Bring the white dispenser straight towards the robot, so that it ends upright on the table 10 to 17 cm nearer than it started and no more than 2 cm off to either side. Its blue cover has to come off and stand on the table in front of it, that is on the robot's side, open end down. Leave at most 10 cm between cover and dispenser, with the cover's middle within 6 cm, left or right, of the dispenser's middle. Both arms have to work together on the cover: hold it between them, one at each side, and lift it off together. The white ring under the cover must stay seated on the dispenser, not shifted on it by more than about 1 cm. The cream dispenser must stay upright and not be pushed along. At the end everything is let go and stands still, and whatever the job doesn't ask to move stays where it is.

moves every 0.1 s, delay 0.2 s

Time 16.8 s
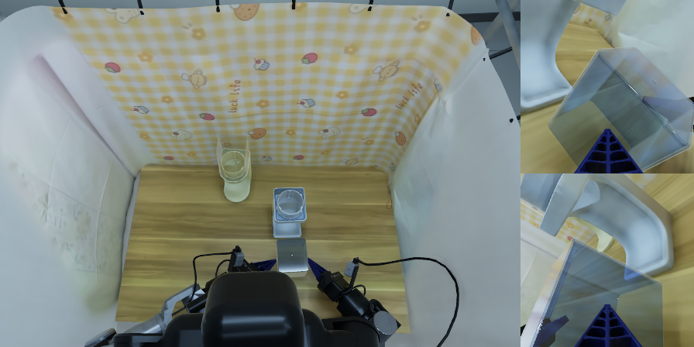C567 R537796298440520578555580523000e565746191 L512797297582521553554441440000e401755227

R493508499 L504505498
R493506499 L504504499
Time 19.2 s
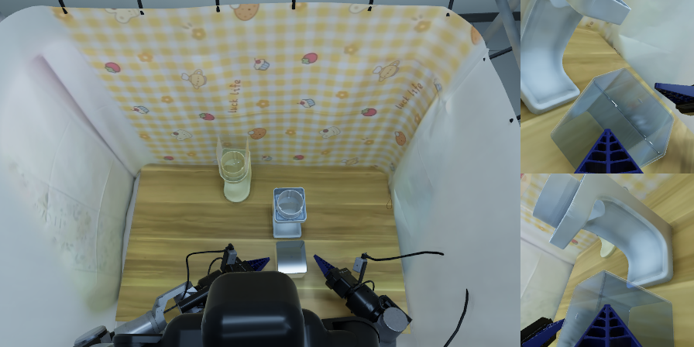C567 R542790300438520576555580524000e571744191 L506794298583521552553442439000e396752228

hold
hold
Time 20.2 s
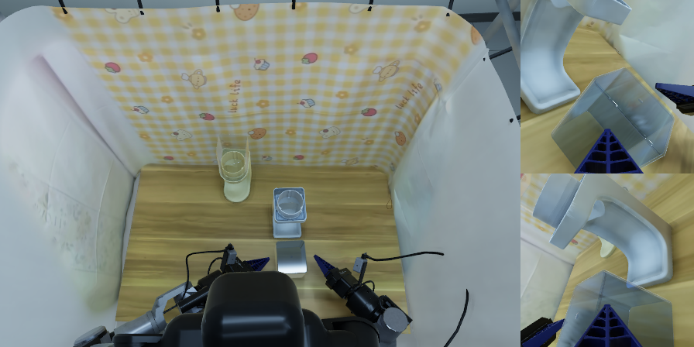C567 R542790300438520576555580524000e571744191 L506794298583521552553442439000e396752228

done
